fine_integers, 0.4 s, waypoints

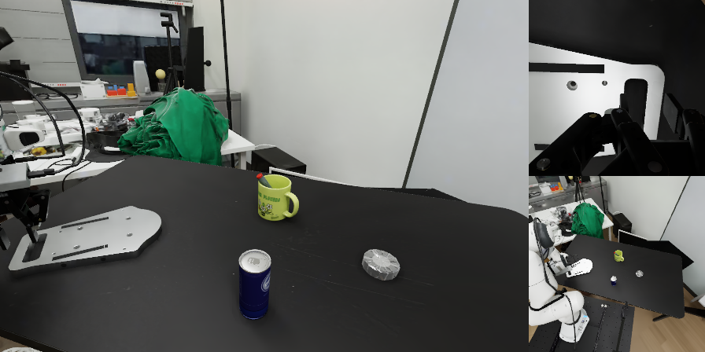R 351 261 66, 2 0 -100, -63 78 -1, 40. Camera 43 -263 408, 89 17 -43, 20 -98 3
35082,26072,6606,-10431,29384,-50,4028

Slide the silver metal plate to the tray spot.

36627,29696,6383,-10236,29717,-49,4010
